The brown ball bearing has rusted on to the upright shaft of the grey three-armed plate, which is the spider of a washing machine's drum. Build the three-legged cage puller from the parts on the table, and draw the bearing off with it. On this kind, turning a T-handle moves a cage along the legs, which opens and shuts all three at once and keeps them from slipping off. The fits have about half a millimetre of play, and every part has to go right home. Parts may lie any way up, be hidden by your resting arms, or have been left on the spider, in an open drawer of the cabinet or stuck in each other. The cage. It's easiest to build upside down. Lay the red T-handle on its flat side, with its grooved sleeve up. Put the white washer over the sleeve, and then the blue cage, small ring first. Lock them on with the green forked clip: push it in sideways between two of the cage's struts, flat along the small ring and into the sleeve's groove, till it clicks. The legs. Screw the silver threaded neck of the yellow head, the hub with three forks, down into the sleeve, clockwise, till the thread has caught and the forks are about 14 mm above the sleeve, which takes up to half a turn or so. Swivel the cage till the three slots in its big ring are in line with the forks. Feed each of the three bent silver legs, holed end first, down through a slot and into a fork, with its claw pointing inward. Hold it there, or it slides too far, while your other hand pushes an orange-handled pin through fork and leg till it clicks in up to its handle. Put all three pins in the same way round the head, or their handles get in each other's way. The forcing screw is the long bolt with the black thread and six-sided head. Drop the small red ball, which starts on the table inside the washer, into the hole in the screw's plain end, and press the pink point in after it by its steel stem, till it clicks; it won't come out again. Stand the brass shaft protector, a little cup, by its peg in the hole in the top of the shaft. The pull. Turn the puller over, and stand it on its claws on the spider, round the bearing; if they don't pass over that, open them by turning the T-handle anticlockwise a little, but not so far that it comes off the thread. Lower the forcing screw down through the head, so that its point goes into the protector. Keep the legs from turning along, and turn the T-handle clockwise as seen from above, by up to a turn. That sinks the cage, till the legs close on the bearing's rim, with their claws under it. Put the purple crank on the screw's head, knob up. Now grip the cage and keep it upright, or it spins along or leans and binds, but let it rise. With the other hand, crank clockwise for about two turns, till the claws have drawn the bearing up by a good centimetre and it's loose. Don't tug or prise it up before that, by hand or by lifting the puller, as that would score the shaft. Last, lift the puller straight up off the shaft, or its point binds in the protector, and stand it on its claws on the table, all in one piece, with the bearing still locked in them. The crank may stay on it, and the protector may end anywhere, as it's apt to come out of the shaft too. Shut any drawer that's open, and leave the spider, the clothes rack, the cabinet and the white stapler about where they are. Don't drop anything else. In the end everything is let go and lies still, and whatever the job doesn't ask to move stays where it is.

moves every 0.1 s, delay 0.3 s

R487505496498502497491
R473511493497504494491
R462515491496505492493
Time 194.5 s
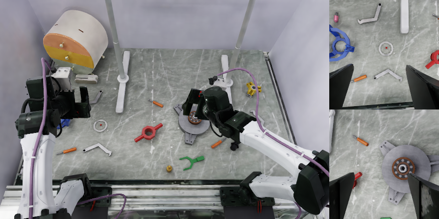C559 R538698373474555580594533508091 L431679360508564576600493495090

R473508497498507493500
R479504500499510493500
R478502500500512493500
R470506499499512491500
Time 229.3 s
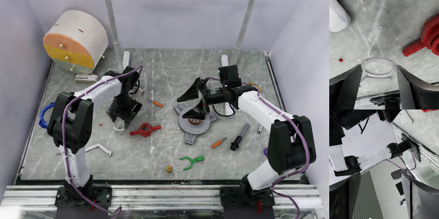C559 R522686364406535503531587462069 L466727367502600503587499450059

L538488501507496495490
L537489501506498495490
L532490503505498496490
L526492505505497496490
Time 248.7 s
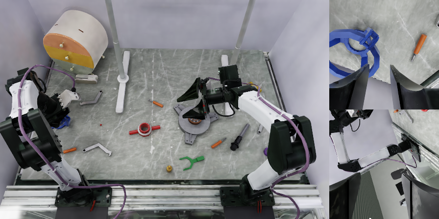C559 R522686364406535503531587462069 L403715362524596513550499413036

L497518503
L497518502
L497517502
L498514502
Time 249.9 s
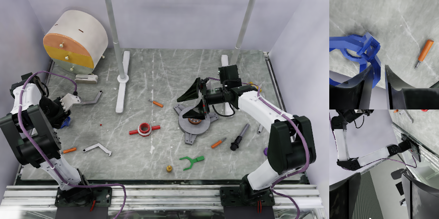C559 R522686364406535503531587462069 L403722362525596512550497414019

hold
L499499501500500501480
L499499501500500501480
L499499501500500501489
L499499501500500501489
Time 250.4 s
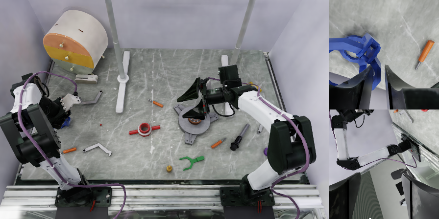C559 R522686364406535503531587462069 L403723362525596511550497414015

L499499501500500501489
hold
hold
hold
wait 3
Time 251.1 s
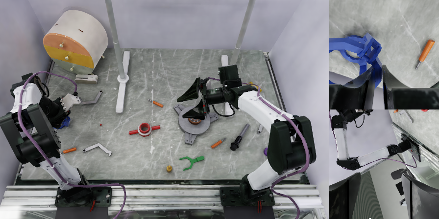C559 R522686364406535503531587462069 L402723362524596511550497414011

hold
L500493500
L500488499
L501474498
L503464496
L519469492498503498490
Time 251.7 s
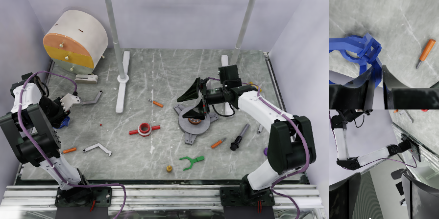C559 R522686364406535503531587462069 L402722363523597511550498414011

L536479487498506497490
L550490481497509495490
L544494482498508496490
L543495483498507495490
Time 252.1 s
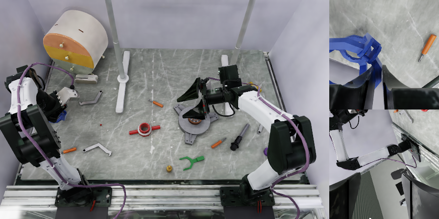C559 R522686364406535503531587462069 L401715365523597513550500413011

L543496485499506495490
L551497485499508494490
L543497486500507494490
L543496487500506494490
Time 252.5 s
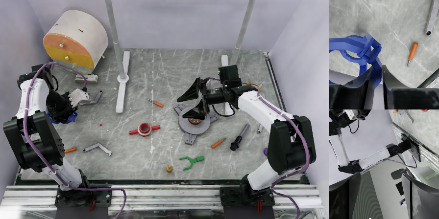C559 R522686364406535503531587462069 L413713363525596509542498409011

L543497486500505494490
L550498485500507493490
L542498487500506494490
L541497489501506493490
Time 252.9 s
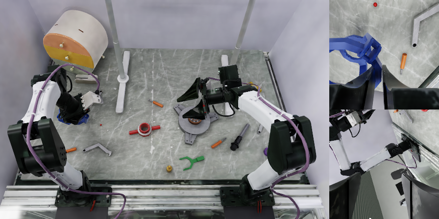C559 R522686364406535503531587462069 L425712361527596507534497406011

L541498490501506494490
L549499489501507494490
L541498490501506494490
L540498490501505493490
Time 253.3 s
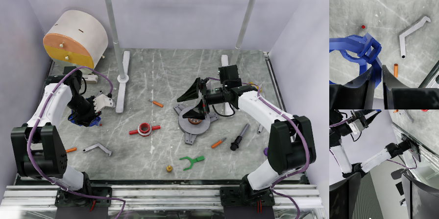C559 R522686364406535503531587462069 L436712359530595504527495404011

L540498491501505493490
L547498489501507493490
L540498490501506493490
L539498490501506493490
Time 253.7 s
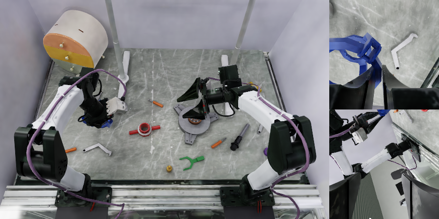C559 R522686364406535503531587462069 L448712357532595501519495402011

L540498491501505493490
L547498490501507493490
L540498491501507494490
L538498493500506494490
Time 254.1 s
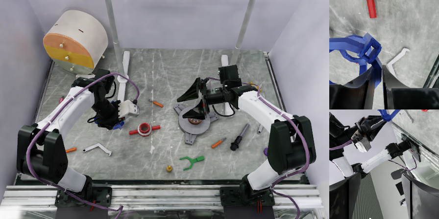C559 R522686364406535503531587462069 L460711355535594499511495401011

L535499496500505494490
L538498497500505494490
L535497498501505494490
L530496499501504493490
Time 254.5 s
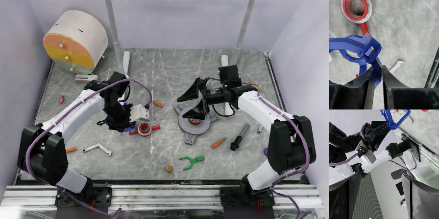C559 R522686364406535503531587462069 L470711353537593496503495400011

L526496499501503494490
L524497499501503494490
L523497499500503494490
L520497499500503494490
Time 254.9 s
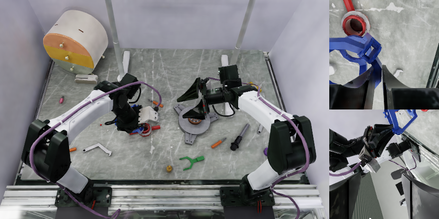C559 R522686364406535503531587462069 L478711352538592495498495400011

L519497500500503495490
L519496499501503495490
L519496499501503495490
L516496499501503495490
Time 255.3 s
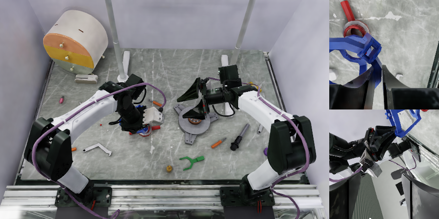C559 R522686364406535503531587462069 L482712351539592494496495400011

L513497500500502495490
L511497500500502495490
L510497500500502495490
L510497500500502495490
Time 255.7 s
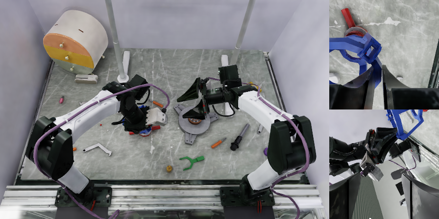C559 R522686364406535503531587462069 L485711351539592493494495400011

L510497500500502495490
L508497500500501496490
L506498500501501497490
L503499500
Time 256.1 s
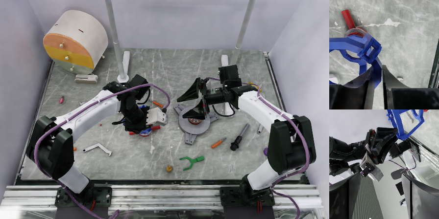C559 R522686364406535503531587462069 L486711351540591493494495400011

hold
hold
hold
L498500499
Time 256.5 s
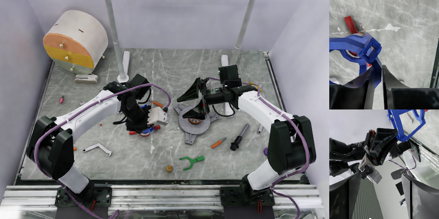C559 R522686364406535503531587462069 L488711351543590493492496400011

L498500498
L499500498
L499500498
L499500499
L498500499
L498500499
L498500499
L498500499
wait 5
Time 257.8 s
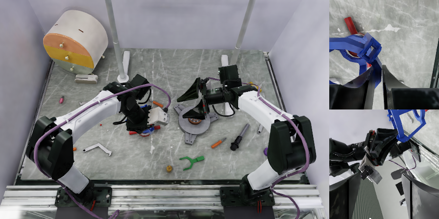C559 R522686364406535503531587462069 L488711351543590493492496400011

hold
L497501502
L495501503
L495501503
L496501502
L496501502
L496501502
L497501502
L498501500
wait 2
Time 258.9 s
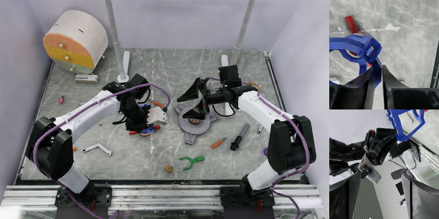C559 R522686364406535503531587462069 L487711351543590494493496400011

hold
L498504499499500501490
L497507500
L497509500
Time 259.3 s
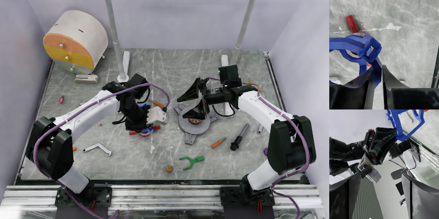C559 R522686364406535503531587462069 L487711352543590494492497400011

L498510501
L503507503
L508504505
L510502507502499503490
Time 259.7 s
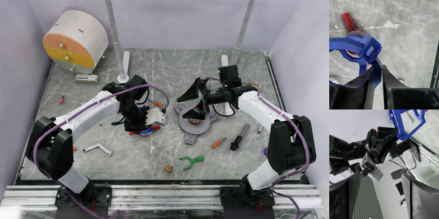C559 R522686364406535503531587462069 L486712351542590492492495400011

L511503506501499506490
L511503507501499510490
L512502506501499511490
L509502504500498514490
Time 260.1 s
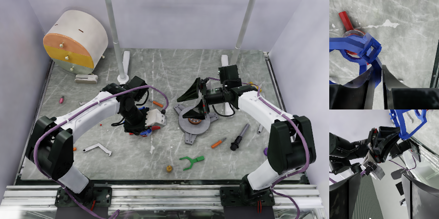C559 R522686364406535503531587462069 L486713350541591492492495400011

L506503502500497516490
L504503502500497511490
L500503501500497506490
L498504501500497502490
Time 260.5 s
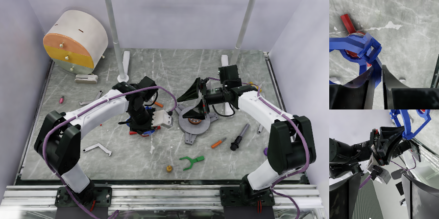C559 R522686364406535503531587462069 L489714352532594492491495401011

L498505502500497502490
L499507501500497502490
L501508502
L501509502
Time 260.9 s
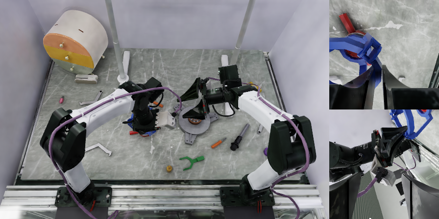C559 R522686364406535503531587462069 L489715351527596492491494401011

L502509502
L502509502
L502507502
L502506503
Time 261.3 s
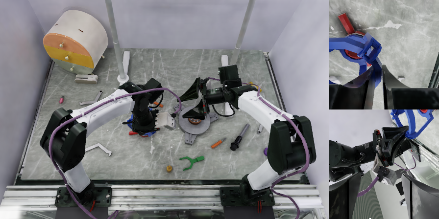C559 R522686364406535503531587462069 L489716351527596492491494401011

L501505503
L501505503
L501505503
L502504503
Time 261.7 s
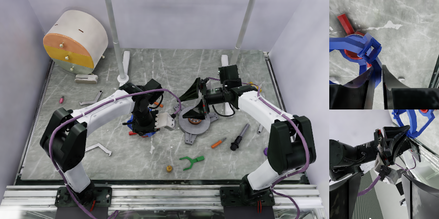C559 R522686364406535503531587462069 L489716351527596492491494401011

L501504503
L500503502
L500502501
hold
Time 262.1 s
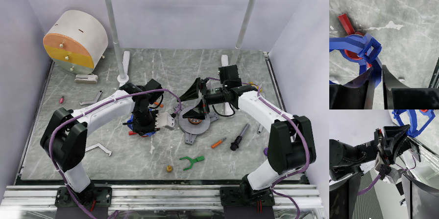C559 R522686364406535503531587462069 L489717351526596493493494400011

hold
hold
hold
R502503502506496501471 L501500499500501500525
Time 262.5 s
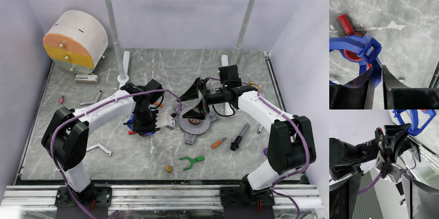C559 R522686364406535503531587462069 L489718352526596493494494400011

R504505504513492501471 L501500500500501500525
R507508506519489502479 L501493500500501500523
R508507507522486502500 L500486499
R508507505524485503500 L500475499
R508506502525484503500 L500465499
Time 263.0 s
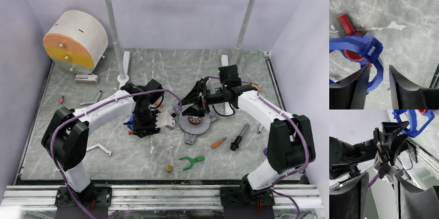C559 R523687364406535503533589469041 L489718352526596494494495400034

R508507499525483504500 L500470498
R509507498524483504500 L498480495
R509508497524483504500 L495490492497501501500
R510508496524483504500 L496492493
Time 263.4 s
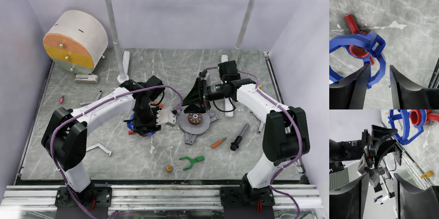C559 R525690367406535499535594493041 L490712354527596495494496400035

R510508493524483504500 L498492495
R510508492524483504500 L499491496
R510509489523484504500 L500492497
R510509487523484505500 L500493498
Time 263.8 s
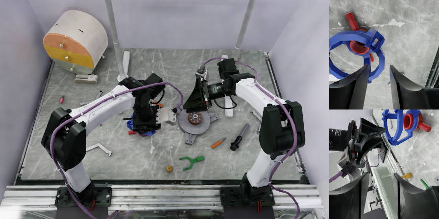C559 R528694367407535493533592521041 L489711353525596493494495400035

R510509486523484505500 L501496499
R510510485523484505500 L501497499
R511511483523484505500 L502497500
R511512481523484504500 L502497500
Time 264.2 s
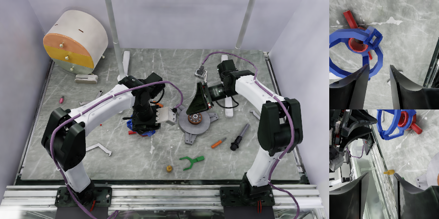C559 R531697365408536488527584547041 L489710352525597492494494400035

R512514478522484504500 L501497500
R513516473521485503500 L501498501
R514516470522485502500
R515515469523485501500
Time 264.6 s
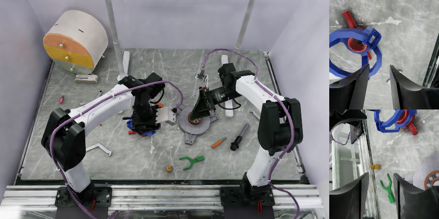C559 R533701362409537483515570570041 L489709352525596492494493400035

R515513468525485501500
R515514468525485501500
R516516466524485501500
R516517466524485501500
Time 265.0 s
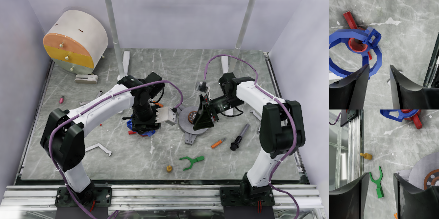C559 R537707354411539478501551586041 L489709352526596492493494400035

R516518465524485501500
R516518464524485501500
R514518467523486501500
R513516473521487500500
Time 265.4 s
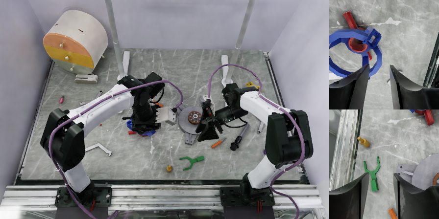C559 R541712344413543475488530595041 L489709352526596492493494400035

R511514478518489500500
R508510485512492500500
R506512489507495500500
R505513492504497499500
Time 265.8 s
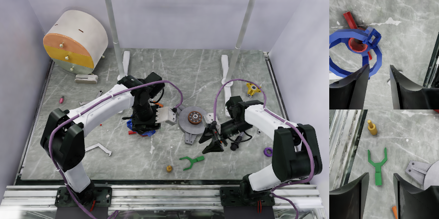C559 R544716336416547474477511597041 L489709352526596492493494400035

R504514492502498499500
R504513493
R503512493501498499500
R504512493
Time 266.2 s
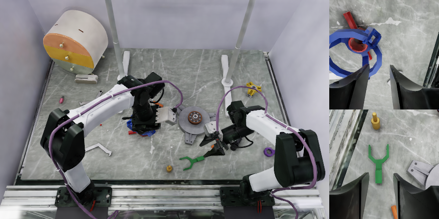C559 R545719334416549475471501596041 L489708352526596492493494400035

R504512492
R503510493
R503508493497499499500
R503506493497500498500
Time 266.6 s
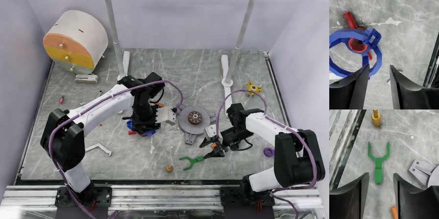C559 R546722333417549475470497595041 L489708352526596492493494400035

R503505492496500498500
R503505492496500498500
R503504492496500498500
R503503492496500499500
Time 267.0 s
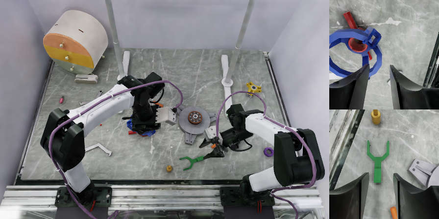C559 R546723334417550476469496595041 L489708352526596492493494400035

R502502494496500499500
R502501495497500499500
R501500496
R501500497
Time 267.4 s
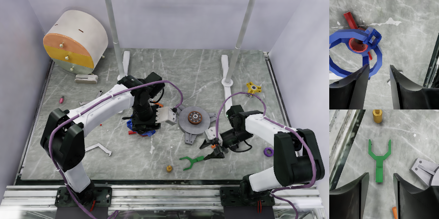C559 R546724333417550475469497595041 L489708352526596492493494400035

R500500498
hold
hold
hold
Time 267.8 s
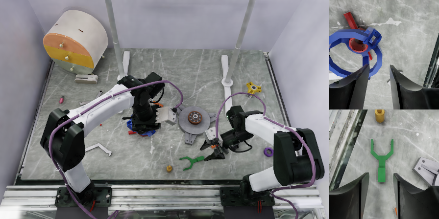C559 R547724332418550474469499595041 L489708352526596492493494400035

R501509501
R501516502
R501519503
R500518506
R500515509505500501500
R499513510505500501500
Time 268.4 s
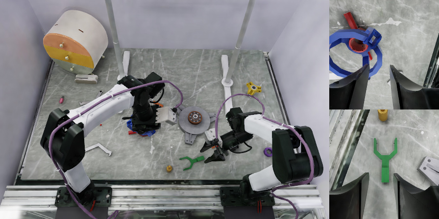C559 R547727330418550471469504595041 L489708352526596492493494400035

R499512510505500501500
R499511509505500501500
R499511508505500501500
R499511508505500501500
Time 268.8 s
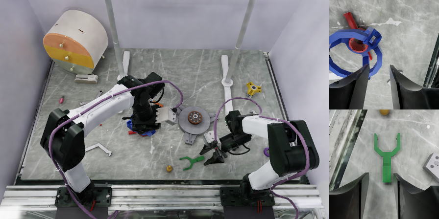C559 R547731330418550471469504595041 L489708352526596492493494400035

R499509508505500501500
R499505509505500501500
R499503509505500501500
R499502508505500501483
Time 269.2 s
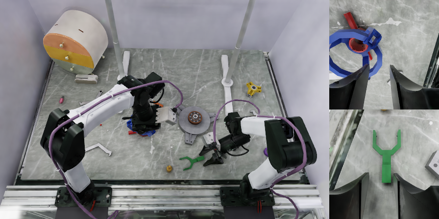C559 R547734330418550471469504595041 L489708352526596492493494400035

R499502508505500501483
R499502507504500501488
R500502505
R500502505
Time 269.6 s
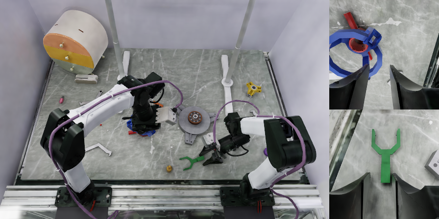C559 R547735330418550472469503595031 L489708352526596492493494400035

R500502505
R500501504
R500501503
R501501502501500499475
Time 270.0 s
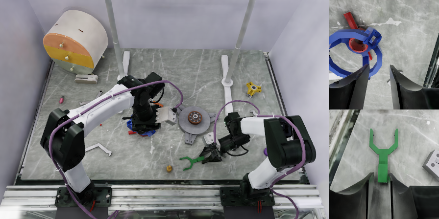C559 R547735331417549473469501595024 L489709352526596492493494400035

R501501502501500499475
R502501500500500498485
R502501499500500498486
R502501499500500498486
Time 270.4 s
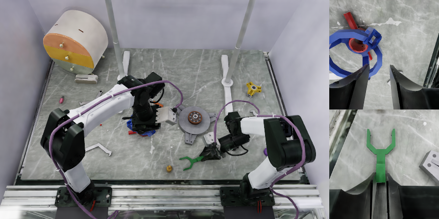C559 R547735332417549474469499595015 L489709352526596492493494400035

R501501499
hold
hold
hold
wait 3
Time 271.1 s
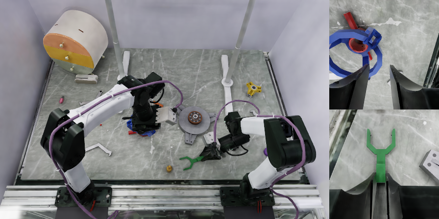C559 R547735332417549474470500595015 L489709352526596492493494400035

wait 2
R500496500 L486494498
R500490501500500500490 L473487496
R500490500 L472486494
R499478500 L462481490
R498466499497501502490 L459478486
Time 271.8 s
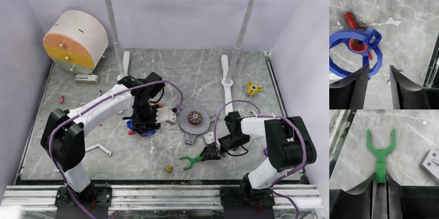C559 R547734332417550475470498595015 L488709353526596493494494400035

R497465499496501503490 L464482485
R489466510495502504490 L471489482499501496506
R482473519493503504490 L480497479498501490506
R476476529493504503490 L484501477498500486500
